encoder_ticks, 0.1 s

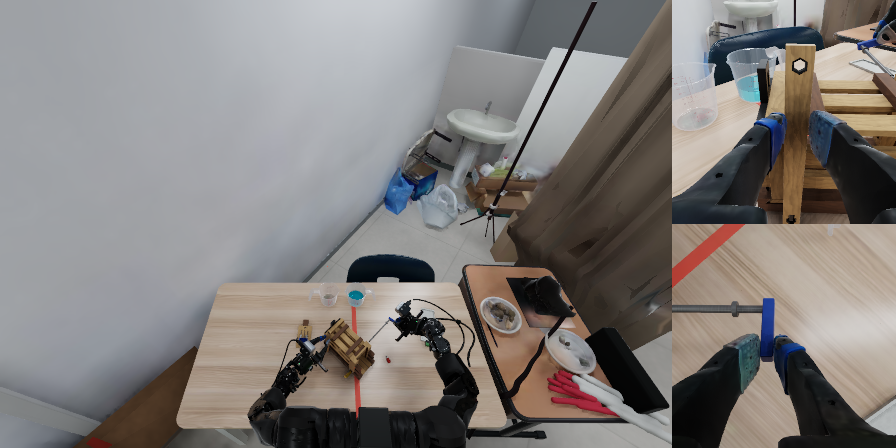R joints 45 34 -47 47 38 39 -23, 428 -160 121, 48 49 -73, 72 -69 2, 8. L joints -18 -35 52 49 -26 -21 -50, 347 118 130, 74 -67 0, -67 -74 -2, 15. Camera -109 75 1221, 70 2 -71, 3 -100 1
2556,2429,1511,2578,2484,2491,1786,8,1840,1648,2636,2608,1747,1804,1481,15

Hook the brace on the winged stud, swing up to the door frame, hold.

2556,2429,1511,2578,2484,2491,1786,0,1843,1653,2639,2585,1753,1799,1449,0
